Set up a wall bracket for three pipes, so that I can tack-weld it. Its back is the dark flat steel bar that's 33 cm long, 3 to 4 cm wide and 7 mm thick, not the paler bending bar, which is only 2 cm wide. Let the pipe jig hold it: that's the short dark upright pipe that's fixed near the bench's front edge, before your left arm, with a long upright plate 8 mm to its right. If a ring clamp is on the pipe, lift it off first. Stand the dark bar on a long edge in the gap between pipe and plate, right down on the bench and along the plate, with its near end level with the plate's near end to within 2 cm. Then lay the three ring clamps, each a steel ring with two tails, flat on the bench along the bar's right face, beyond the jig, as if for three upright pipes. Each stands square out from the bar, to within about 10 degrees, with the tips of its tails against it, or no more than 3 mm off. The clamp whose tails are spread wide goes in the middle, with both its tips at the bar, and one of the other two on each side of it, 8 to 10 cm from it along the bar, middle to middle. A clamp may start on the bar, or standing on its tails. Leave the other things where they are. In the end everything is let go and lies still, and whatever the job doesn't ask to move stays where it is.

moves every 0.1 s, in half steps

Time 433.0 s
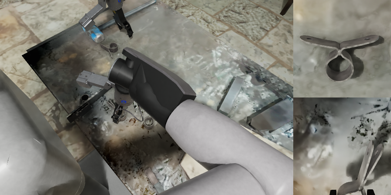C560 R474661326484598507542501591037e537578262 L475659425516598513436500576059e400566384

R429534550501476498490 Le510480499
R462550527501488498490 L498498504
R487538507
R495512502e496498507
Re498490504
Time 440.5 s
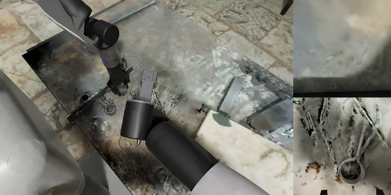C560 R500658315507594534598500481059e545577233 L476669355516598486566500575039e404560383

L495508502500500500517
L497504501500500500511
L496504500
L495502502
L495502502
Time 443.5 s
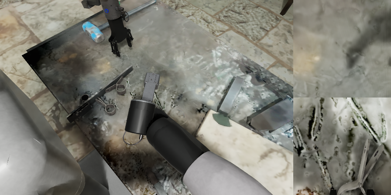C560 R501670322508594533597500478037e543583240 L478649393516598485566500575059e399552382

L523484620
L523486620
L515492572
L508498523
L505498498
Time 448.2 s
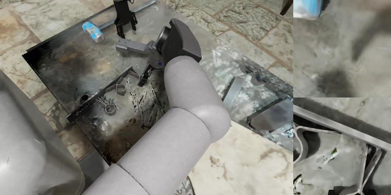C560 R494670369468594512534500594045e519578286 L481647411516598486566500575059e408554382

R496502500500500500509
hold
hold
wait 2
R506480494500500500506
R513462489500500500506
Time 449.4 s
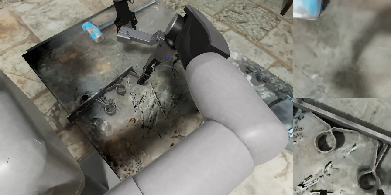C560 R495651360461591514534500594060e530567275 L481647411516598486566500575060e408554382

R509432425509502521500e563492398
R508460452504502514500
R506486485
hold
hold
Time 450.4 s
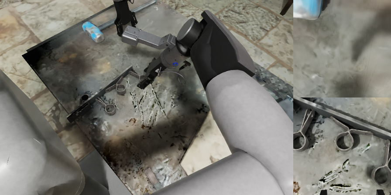C560 R496642351453587517534500594060e538565262 L481647411516598486566500575060e408554382

hold
hold
hold
hold
hold
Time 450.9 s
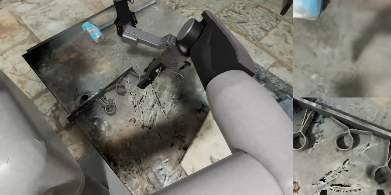C560 R496642351453587517534500594060e538565262 L481647411516598486566500575060e408554382

done
